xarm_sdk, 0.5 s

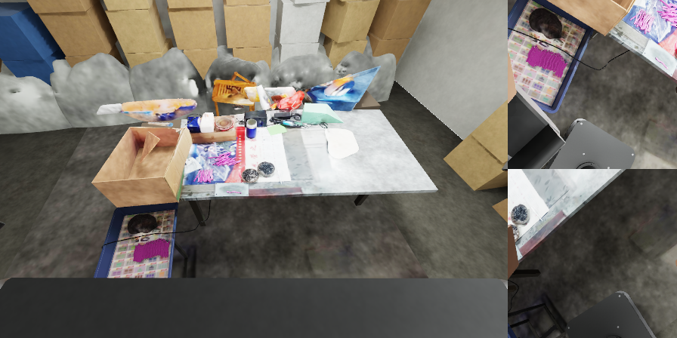R 249 -508 739, 57 -1 -82, -51 -79 -34, 75. L 240 533 733, 53 2 -85, 51 -81 30, 75. Base. Camera 23 1 1049, 63 0 -78, 0 -100 0
right.set_servo_cartesian([249.3, -508.3, 738.6, -157.3, -26.7, -43.9])
right.set_gripper_position(848)
left.set_servo_cartesian([240.0, 533.1, 732.6, 160.7, -26.3, 41.0])
left.set_gripper_position(850)
base.move(0.0, 0.0, 0.0)

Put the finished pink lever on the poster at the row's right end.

right.set_servo_cartesian([249.2, -508.4, 738.5, -157.3, -26.6, -43.9])
left.set_servo_cartesian([239.8, 533.0, 732.4, 160.8, -26.2, 41.0])
base.move(24.5, 4.0, -2.1)
